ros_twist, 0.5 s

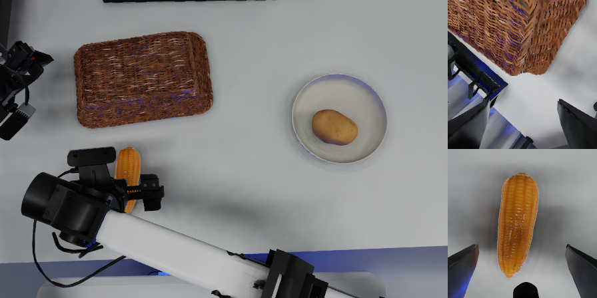R 237 150 86, 35 3 -94, 6 -100 -1, 77. L 449 299 139, 59 -32 -74, -32 75 -58, 62. Camera 130 -33 788, 24 0 -97, -2 -100 -1

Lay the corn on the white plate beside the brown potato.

right_twist: {linear: {x: 0.032, y: 0.008, z: -0.069}, angular: {x: 0.00, y: -0.01, z: 0.00}}
right_gripper: {position: 0.079}
left_twist: {linear: {x: 0.000, y: 0.000, z: 0.000}, angular: {x: 0.00, y: 0.00, z: 0.00}}
left_gripper: {position: 0.061}
